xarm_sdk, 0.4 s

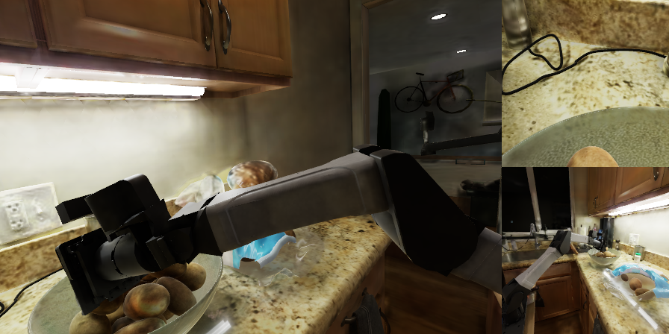R 663 232 97, 94 3 -35, 3 -100 1, 49. Camera 240 405 343, 52 -84 -17, -86 -51 -9
arm.set_servo_cartesian([663.0, 231.9, 96.7, 178.7, -69.7, 3.1])
arm.set_gripper_position(563)

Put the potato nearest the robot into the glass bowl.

arm.set_servo_cartesian([661.3, 232.8, 94.1, 178.2, -69.1, 3.9])
arm.set_gripper_position(92)
